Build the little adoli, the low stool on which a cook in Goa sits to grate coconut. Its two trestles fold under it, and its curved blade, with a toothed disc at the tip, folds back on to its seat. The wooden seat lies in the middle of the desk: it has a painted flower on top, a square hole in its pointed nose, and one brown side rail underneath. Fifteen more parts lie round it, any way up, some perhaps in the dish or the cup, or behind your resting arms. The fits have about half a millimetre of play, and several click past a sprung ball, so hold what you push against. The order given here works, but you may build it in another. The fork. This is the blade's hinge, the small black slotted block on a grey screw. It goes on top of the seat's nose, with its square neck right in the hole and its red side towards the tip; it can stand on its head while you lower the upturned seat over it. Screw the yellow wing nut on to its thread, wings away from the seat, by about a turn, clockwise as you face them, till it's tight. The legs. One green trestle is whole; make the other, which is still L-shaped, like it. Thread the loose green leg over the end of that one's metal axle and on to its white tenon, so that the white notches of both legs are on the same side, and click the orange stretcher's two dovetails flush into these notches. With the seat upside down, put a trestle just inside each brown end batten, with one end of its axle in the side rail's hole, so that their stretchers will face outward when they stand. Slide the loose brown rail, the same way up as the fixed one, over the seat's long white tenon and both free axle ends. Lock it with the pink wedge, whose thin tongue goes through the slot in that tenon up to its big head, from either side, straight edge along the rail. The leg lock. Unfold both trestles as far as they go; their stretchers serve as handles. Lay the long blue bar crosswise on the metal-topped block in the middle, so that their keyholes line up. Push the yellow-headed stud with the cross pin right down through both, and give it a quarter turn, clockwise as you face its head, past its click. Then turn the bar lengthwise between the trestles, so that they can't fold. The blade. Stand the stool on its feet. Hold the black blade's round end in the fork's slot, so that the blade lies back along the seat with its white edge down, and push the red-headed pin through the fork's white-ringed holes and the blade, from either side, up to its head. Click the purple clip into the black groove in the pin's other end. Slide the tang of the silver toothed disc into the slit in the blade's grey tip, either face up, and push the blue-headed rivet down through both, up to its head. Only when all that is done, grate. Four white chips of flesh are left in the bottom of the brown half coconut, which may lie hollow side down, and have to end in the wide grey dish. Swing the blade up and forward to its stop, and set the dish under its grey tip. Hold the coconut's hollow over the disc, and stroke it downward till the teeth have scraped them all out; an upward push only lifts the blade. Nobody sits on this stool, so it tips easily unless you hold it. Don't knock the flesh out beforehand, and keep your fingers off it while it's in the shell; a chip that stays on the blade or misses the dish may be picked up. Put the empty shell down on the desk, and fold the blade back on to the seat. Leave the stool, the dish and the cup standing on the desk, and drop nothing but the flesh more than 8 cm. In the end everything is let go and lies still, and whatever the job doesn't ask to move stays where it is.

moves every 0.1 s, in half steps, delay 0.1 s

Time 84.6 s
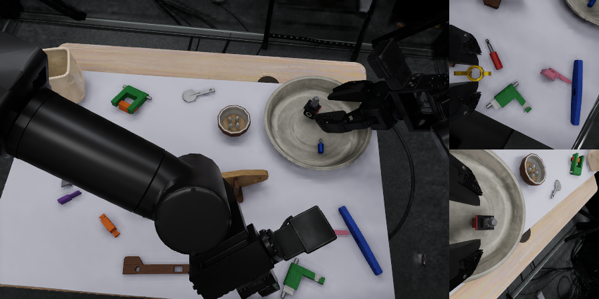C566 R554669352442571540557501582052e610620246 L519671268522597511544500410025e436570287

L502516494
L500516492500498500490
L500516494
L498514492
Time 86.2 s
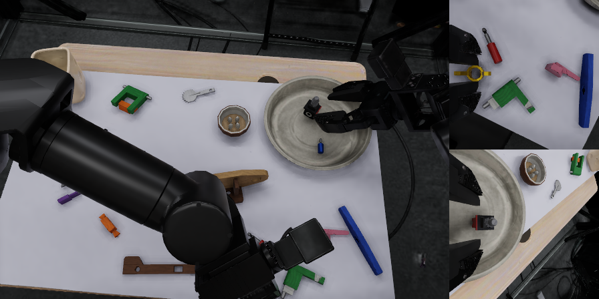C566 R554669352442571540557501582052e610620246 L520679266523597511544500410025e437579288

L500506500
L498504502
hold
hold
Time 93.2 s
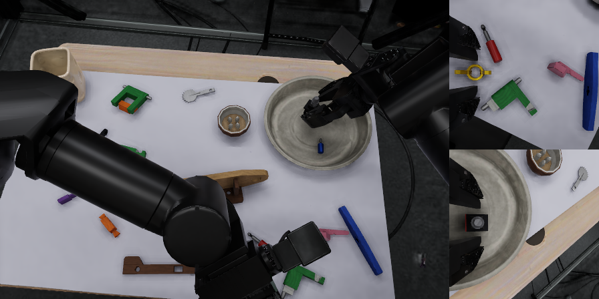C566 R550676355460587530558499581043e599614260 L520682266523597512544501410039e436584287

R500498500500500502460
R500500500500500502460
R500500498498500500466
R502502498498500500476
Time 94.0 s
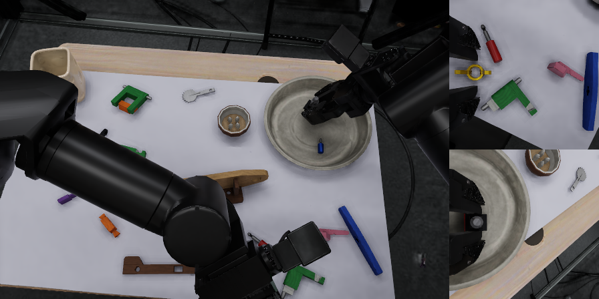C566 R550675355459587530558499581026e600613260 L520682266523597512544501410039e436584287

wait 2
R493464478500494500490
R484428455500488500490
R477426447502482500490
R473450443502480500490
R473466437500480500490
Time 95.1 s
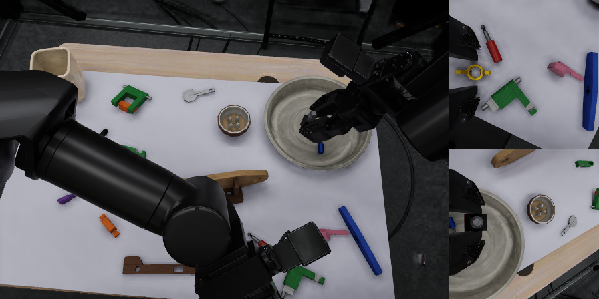C566 R543661335455587521541500591026e609609255 L520682266523597512544501410039e436584287

R480494453502486500490
R480496451500484500490
R477500439500482500490
R472504428500480500490
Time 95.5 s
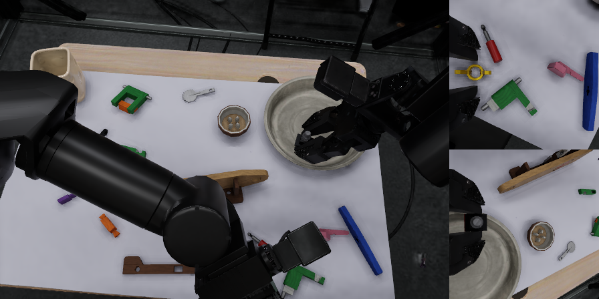C566 R538661322452587514529500596026e613610251 L520682266523597512544501410039e436584287

R479504449500484502490
R480510451500486502490
R481518441500484500490
R475520435500480500490
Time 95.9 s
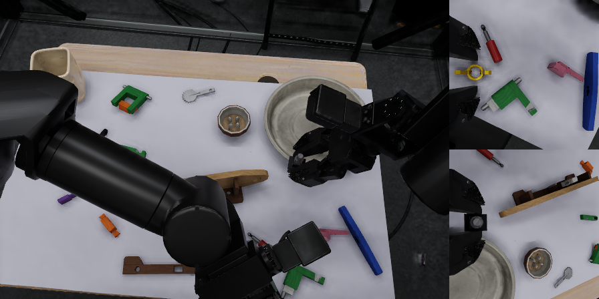C566 R534663311451586509518500598026e616611247 L520682266523597512544501410039e436584287

R482516453500486500490
R488520465500490500490
R489524471500492500490
R489524473500492500490
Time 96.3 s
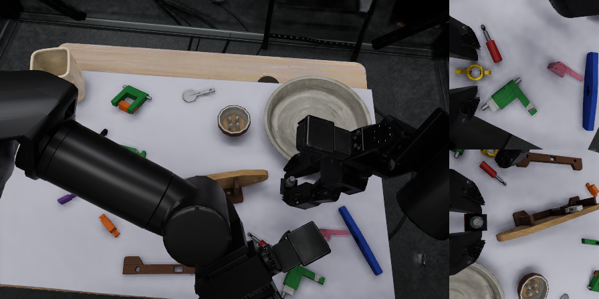C566 R531666304450586505510500599026e618612244 L520682266523597512544501410039e436584287

R493518480500494500490
R497510486
R498512494
R500514500
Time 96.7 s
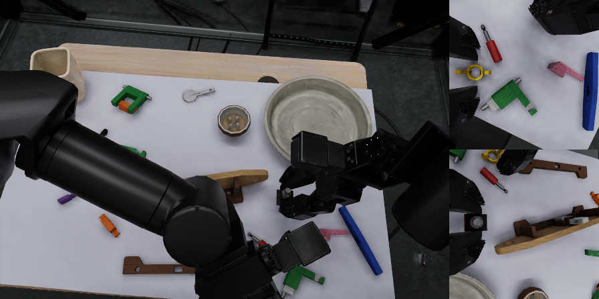C566 R530670300450586503507501600026e618613242 L520682266523597512544501410039e436584287

R500516500
R500514500
R500514500
R500512500
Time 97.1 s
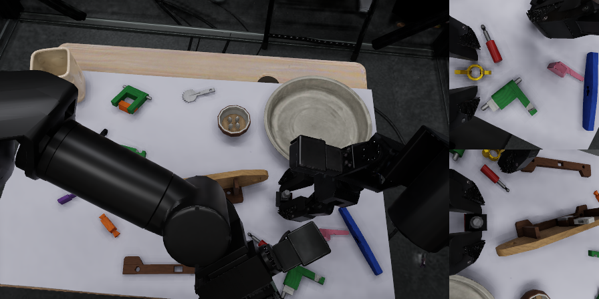C566 R530673300450586503507501600026e618614242 L520682266523597512544501410039e436584287

R500508500
hold
hold
hold
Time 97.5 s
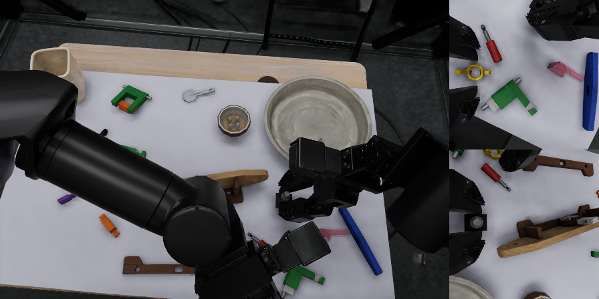C566 R530674300450587503507501600026e618614241 L520682266523597512544501410039e436584287

hold
R498504500
R498510500502500500490
R500512498
R500506498
hold
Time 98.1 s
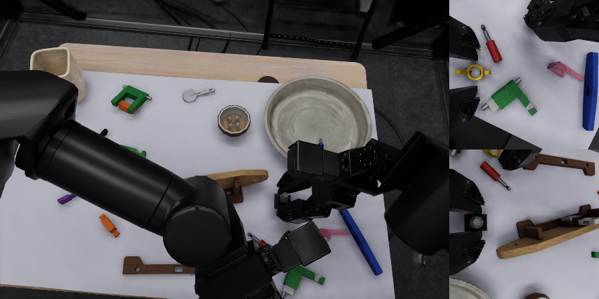C566 R530676300450586504507500600026e618615241 L520682266523597512544501410039e436584287

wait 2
R502500500502500500516
R502500500502500500516
R502500500500500500514
R500500500500500500507
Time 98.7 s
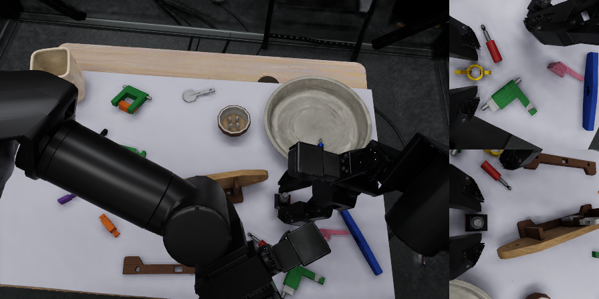C566 R530676300450586504507499600036e618615240 L520682266523597512544501410039e436584287

hold
hold
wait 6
R524458499
R546418496
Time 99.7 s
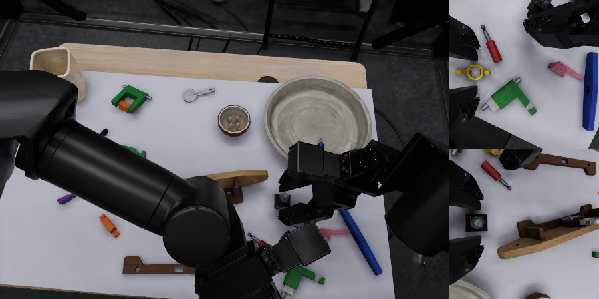C566 R531675299450586503507500600040e618614241 L520682266523597512544501410039e436584287

R511414513502496500500
R463430518502490500500
R435458517502488500500
R433478519502488500500
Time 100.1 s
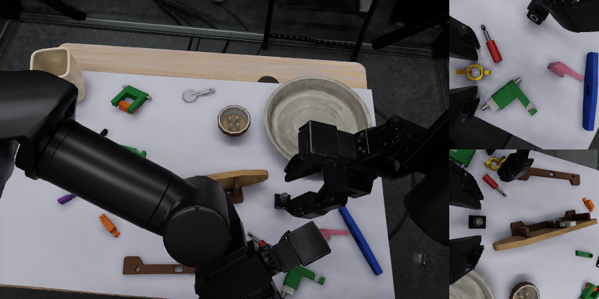C566 R529660301449586502503499600040e618610245 L520682266523597512544501410039e436584287

R431490513498488500500
R459494510498494498500
R459500512500494498500
R443504515500490500500
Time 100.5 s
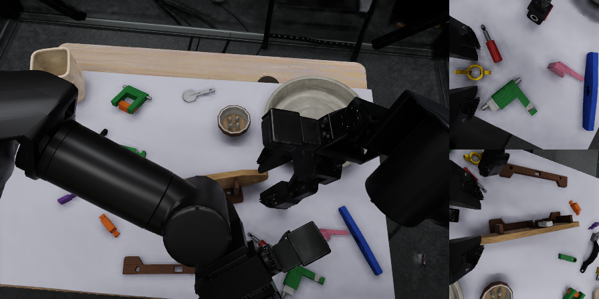C566 R517658304450587499496499600040e608610256 L520682266523597512544501410039e436584287

R433502513498488500500
R459502512500494500500
R467504510500496500500
R468508508500494500500
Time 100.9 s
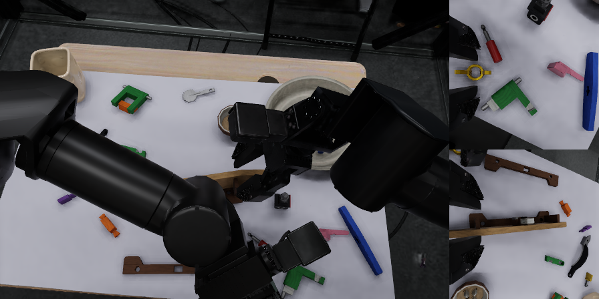C566 R507658306449586496490499599040e601611261 L520682266523597512544501410039e436584287

R466506506500494500500
R476506507500496498500
R480504507
R484504505498498500500
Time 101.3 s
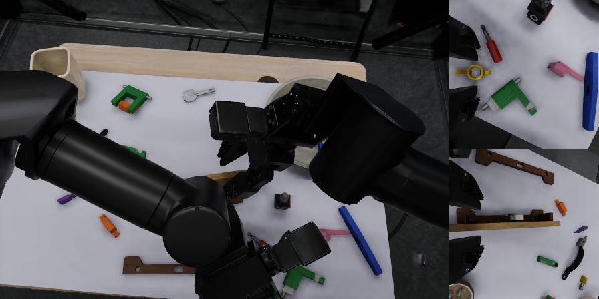C566 R501660307450586494486499599040e596611264 L520682266523597512544501410039e436584287

R488502503
R488502503500498500500
R488502503
R488504503500496498500
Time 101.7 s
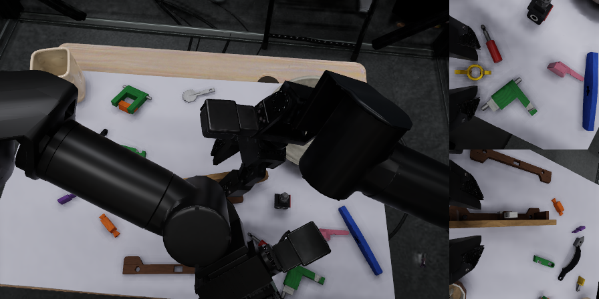C566 R498660308450586493485499599040e593611266 L520682266523597512544501410039e436584287

R492502504
hold
hold
hold
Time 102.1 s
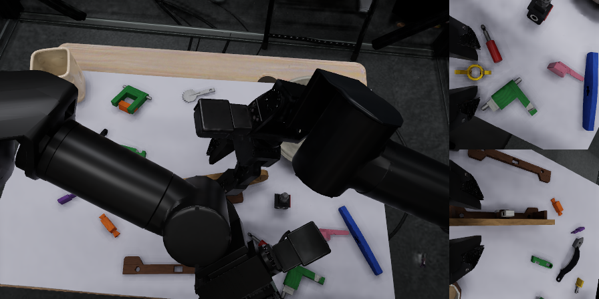C566 R496660308450586492484499599040e592611267 L520682266523597512544501410039e436584287

hold
R494512498500500500488
R490524498498500500488
R488528493498500500490
R492522498
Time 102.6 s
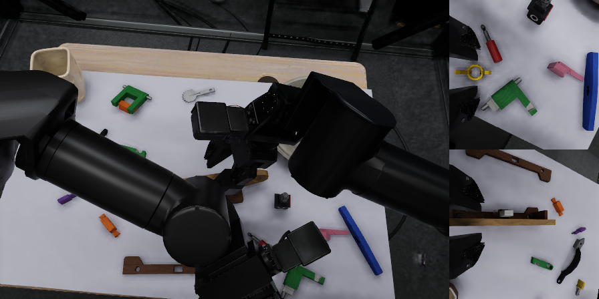C566 R495663308450586492483500599031e591612267 L520682266523597512544501410039e436584287

R492516498
R494514498
R494514498
R492516498
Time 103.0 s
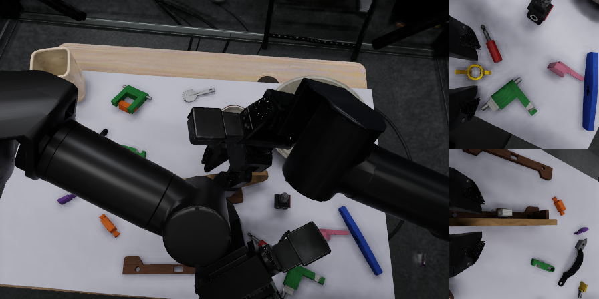C566 R493666308450587492484499599029e590613266 L520682266523597512544501410039e436584287

R492516498
R496510498
R500504498
R500502500
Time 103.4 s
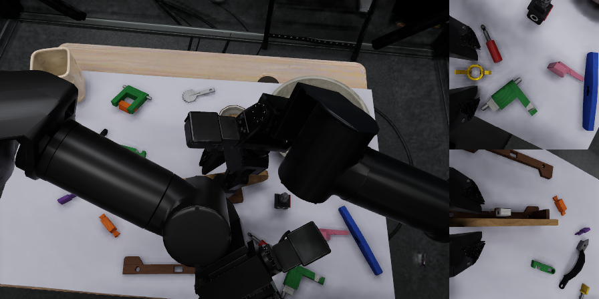C566 R492668308450587492484500599029e589614266 L520682266523597512544501410039e436584287

hold
hold
R500502500500500500472
R500502500500500500472
R500502500500500500480
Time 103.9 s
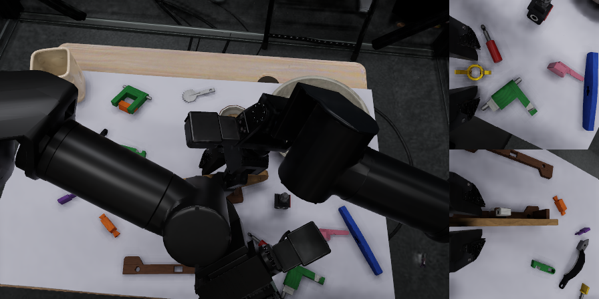C566 R492668308450587492483500599012e589614266 L520682266523597512544501410039e436584287

R500502500500502500489
R500502500500502500489
R500502498498500500489
hold
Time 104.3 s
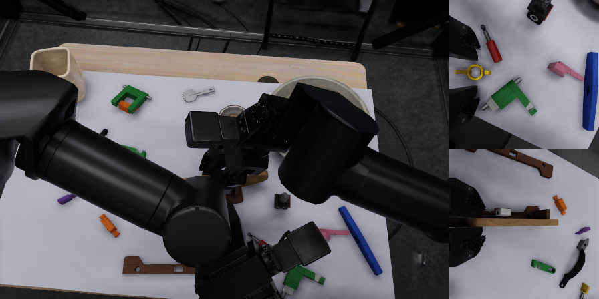C566 R492668308450586492484500599012e589614266 L520682266523597512544501410039e436584287

hold
hold
hold
L496488500
L494476500
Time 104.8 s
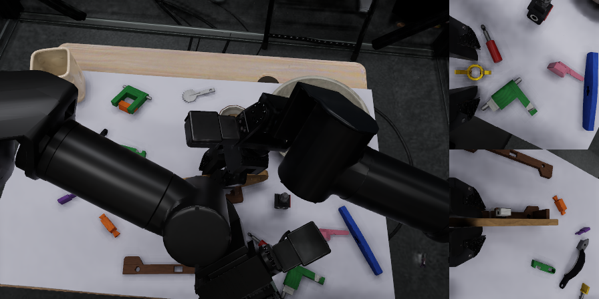C566 R492668308450586492484500599012e589614266 L520681266523597512545500410039e435583287

L494470500
L494470500
L492470500
L492468502502502498500
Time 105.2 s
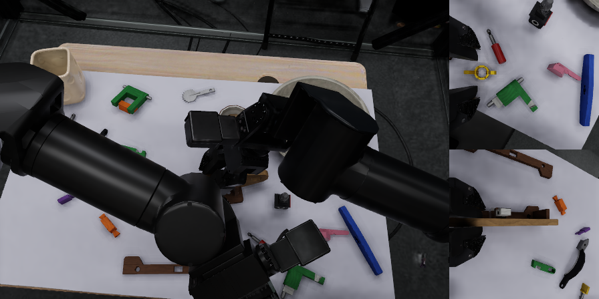C566 R492668308450586492484500599012e589614266 L518676265523597512545500410039e434580287

L494468502
L496478500
L492482508504506496500
L485482513506512492500
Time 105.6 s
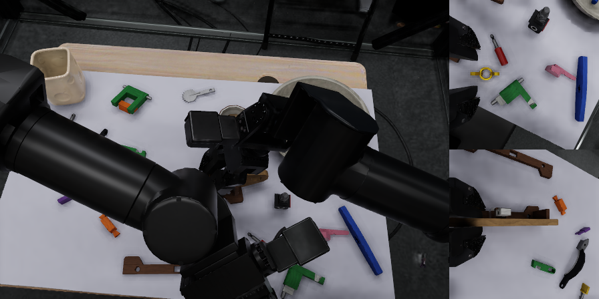C566 R492668308450586492484500599012e589614266 L517671265524596512543501410039e430577286

L485478519508512490500
L487480517508510490500
L487482517508512490500
L485484517508514490500
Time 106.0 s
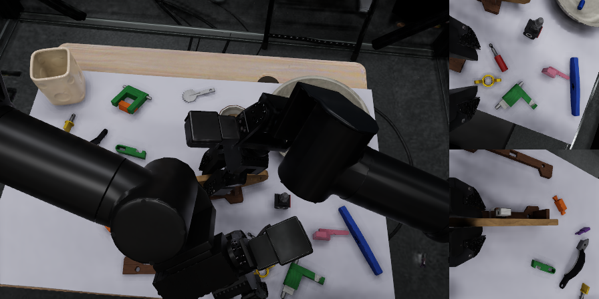C566 R492668308450586492484500599012e589614266 L514668268532594515536503407039e422575284

L483482521510514491500
L483482519510512491500
L485482519509512488540
L485484519509512488540
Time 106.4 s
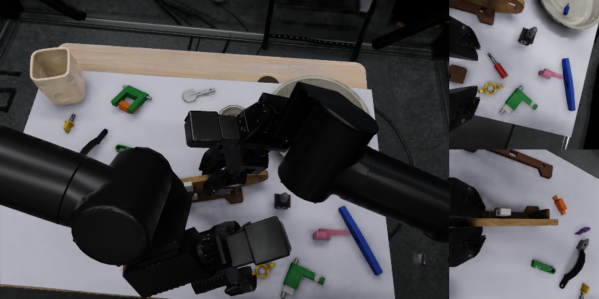C566 R492668308450586492484500599012e589614266 L511664272541590517525506403047e412574279

L483482521510512491534
L483484517508512490517
L483482519508512490506
L483482521510512491500
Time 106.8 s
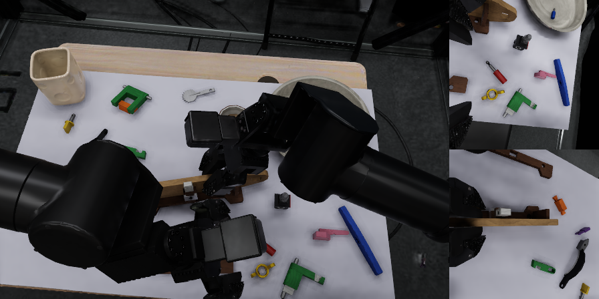C566 R492668308450586492484500599012e589614266 L508662275548586518518510402082e403574273

L483482521511514489500
L483484519508512490500
L481486519508510490500
L483484517510512491500
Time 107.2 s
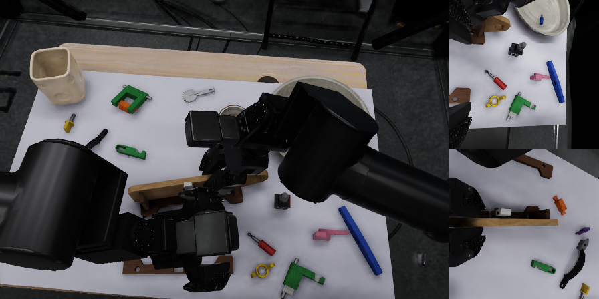C566 R492668308450586492484500599012e589614266 L505658279557580518509515402082e393575264

L481484519510512491500
L483486517508512490500
L483486519508510490500
L483486517509512488500
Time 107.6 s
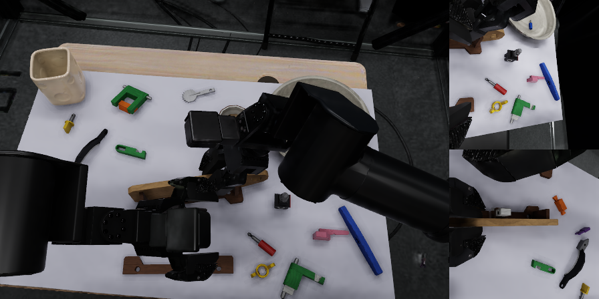C566 R492668308450586492484500599012e589614266 L502655283564575518501522402082e385577254

L481484519509512488500
L481488519506510490500
L483488519506510490500
L481488519508512490500
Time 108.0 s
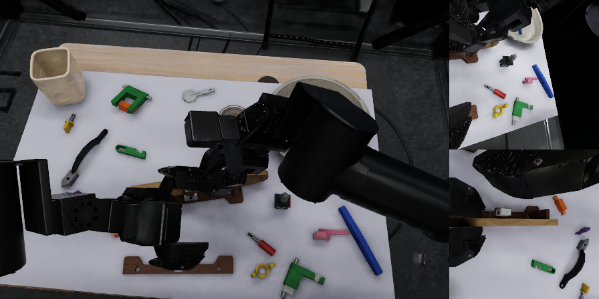C566 R492668308450586492484500599012e589614266 L498651286572568515493528404082e379580243

L479488519508512490500
L481490517508510490500
L481490519508510490500
L481488519506512490500
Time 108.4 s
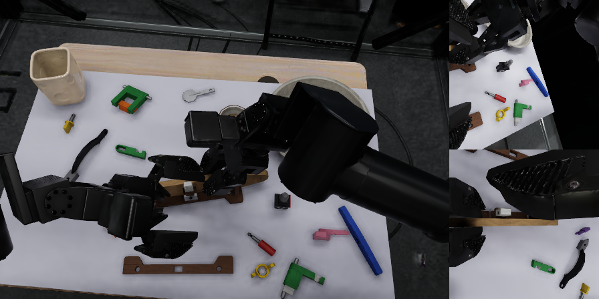C566 R492668308450586492484500599012e589614266 L495648289577562513487535407082e377581238

L481488521508512490500
L483488519508512490500
R500490498 L485492513504508492500
R500478498 L487494513504506494500
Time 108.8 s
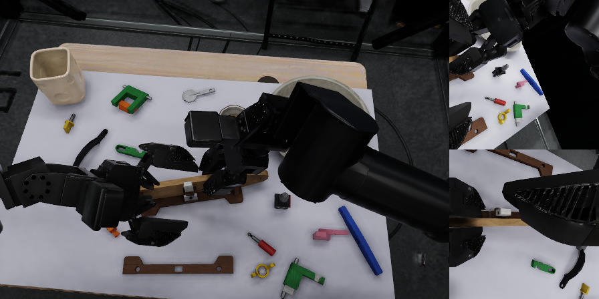C566 R492668308451586492484500599012e589614266 L492645292583556509482541410082e376582235

R500466500 L490496509504506496500
R498460504 L490496509504506496500
R498462504 L492494510504508494500
R498462502 L492496510504508494500
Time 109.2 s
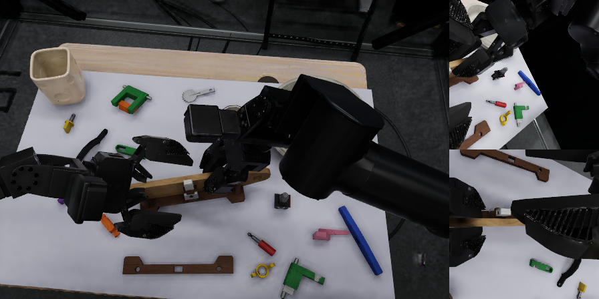C566 R493663307451587491484501599012e589612268 L490643294585552507479544413082e376582235

R498462502 L492496510504506496500
R496468502500500502490 L492496508502506496500
R502470498492506502490 L496498504
R510470497486508501490
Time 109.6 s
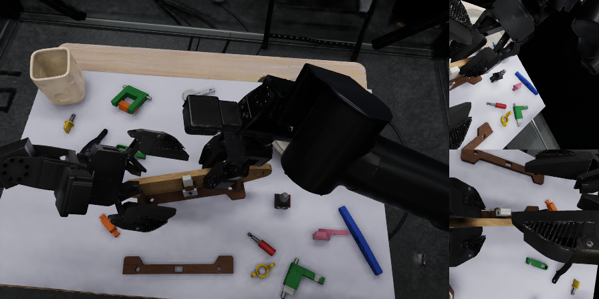C566 R493658307451586490485503599012e588610269 L488642296587549504477547415082e377582237

R514468501486510499490
R518474497480512499490
R520478493476514501490
R516484499482512501490
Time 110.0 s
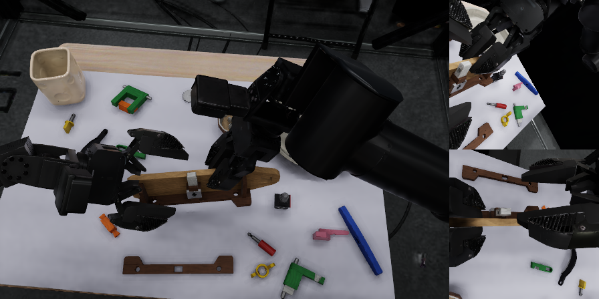C566 R496654305450585481492517598012e588608270 L488642296587549504477547415082e377583237

R516484497480512499490
R522486491474514499490
R516488499482512501490
R518488499480512501490
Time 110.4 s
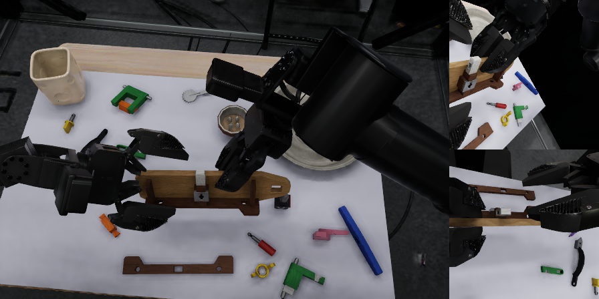C566 R500652303449581472501533594012e588606271 L489642296587549504477547415082e377583237

R522488491472514501490
R516490497482512499490
R518490497482512499490
R520486491474514501490
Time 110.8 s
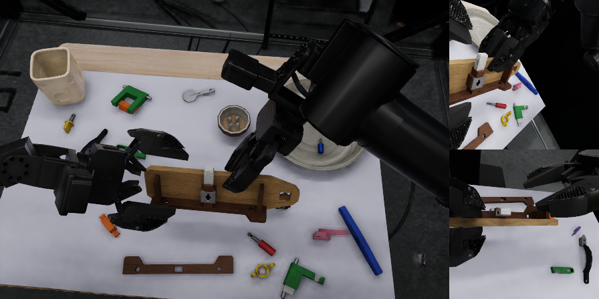C566 R504650301446576463509549586012e588605271 L489642296587549504477547415082e377583237

R518490499480512499490e508480504
R516490499482510499490e508478504
R520490497480512499490
R520492495480512499490
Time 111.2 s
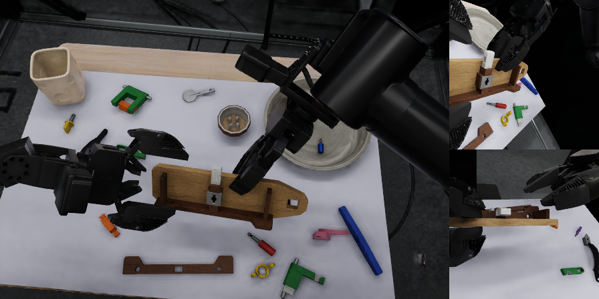C566 R507649299444570456516561578012e589603272 L489642296587549504477547415082e377583237

R518492495482510499490
R516490495482510499490
R516492497482510499490
R512492497484508501490
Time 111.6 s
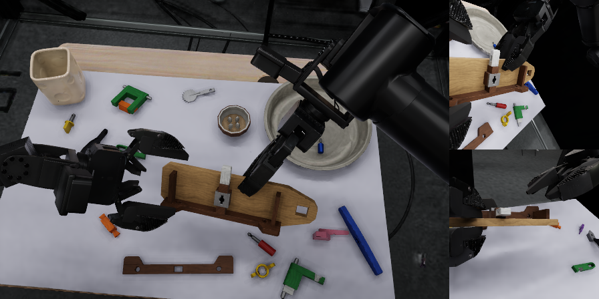C566 R511648298441564451522572566012e590602272 L489642296587549504477547415082e377583237

R512492497488508501490e510480502
R512492497488508499490e512476503
R514492503490508498490
R510494499490506499490
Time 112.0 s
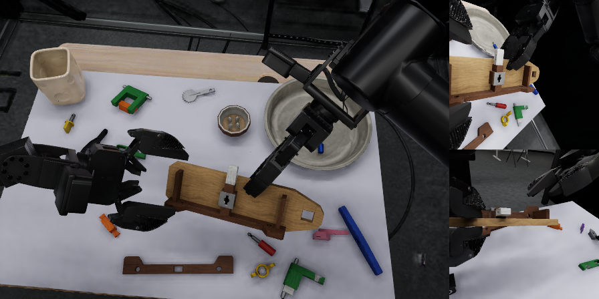C566 R513647297438559448526578557012e591599272 L489642296587549504477547415082e377583237

R508494498492504500490
R508494498492504500490
R506494500494504500490
R508496500494504500490
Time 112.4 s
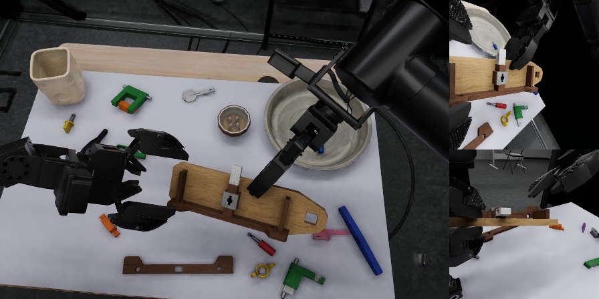C566 R514647296437556447527581553012e592598272 L489642296587549504477547415082e377583237

R508494498492504500490
R508492498492504502490
R508494500492506500490
R506494498492506500490e508476502
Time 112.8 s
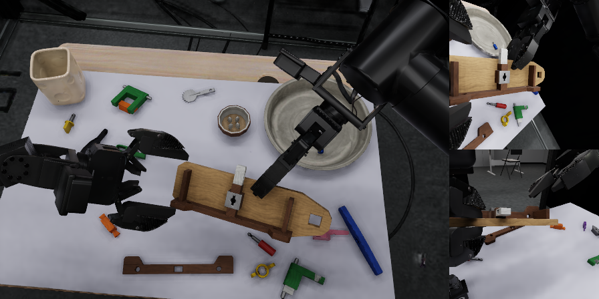C566 R516647295436553445529583547012e592597272 L489642296587549504477547415082e377583237

R508494500494504500490e506476502
R512494503494504500490
R508494498492504500490
R504494498494504500490
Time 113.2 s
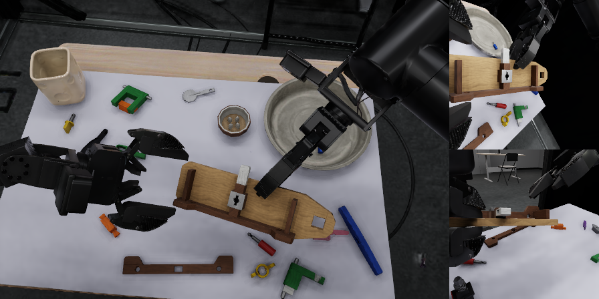C566 R518646295434550444531586541012e593593273 L489642296587549504477547415082e377583237

R500494500e504482502
R498494500e504482502
R504498504
R502496502
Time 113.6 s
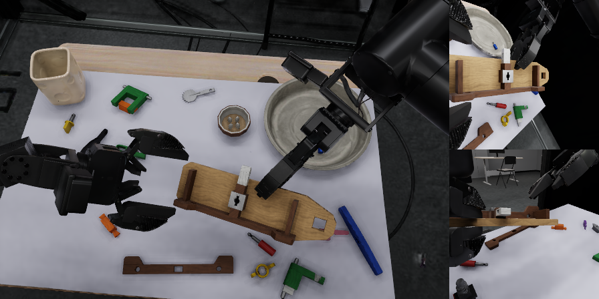C566 R518646294434550444532586539012e593592273 L489642296587549504477547415082e377583237

R500494502
R500494502
R500494502
R500494502
R500494502
R500496502
R498496502
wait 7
L510508499
L520514499
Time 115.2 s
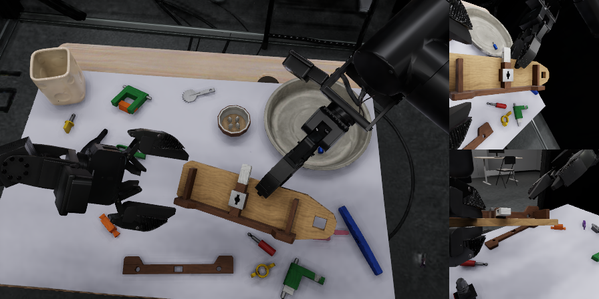C566 R518646295433550444531586539012e594592273 L489643296587549504477547415082e377583238

L524520499
L520516499
L516516499
L516514501
